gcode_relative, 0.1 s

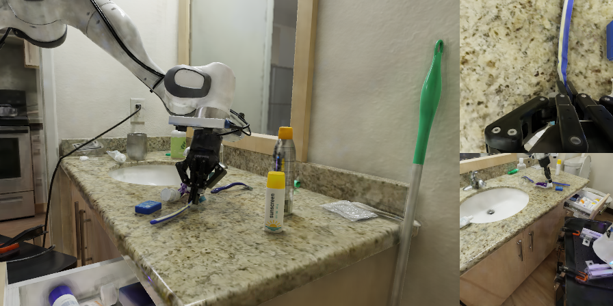R 321 -501 20, -42 0 -91, -4 100 1, 7. Camera -278 -844 235, 91 39 -15, 40 -92 3

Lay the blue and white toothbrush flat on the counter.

G91 G1 X0.3 Y-0.3 Z0.1 A0.0 B0.0 C0.0 S0.2
